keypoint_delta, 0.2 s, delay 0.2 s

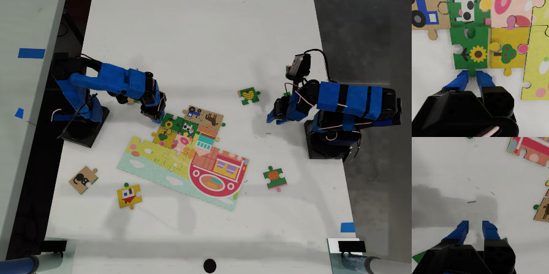R 179 578 277, -20 98 6, -98 -20 5, 18. L -124 620 294, 1 100 0, -37 1 -93, 10. Camera 636, 1 93 37, 100 -1 0

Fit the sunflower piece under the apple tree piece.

R500500500495499500504501500 L500500501500499504497500495
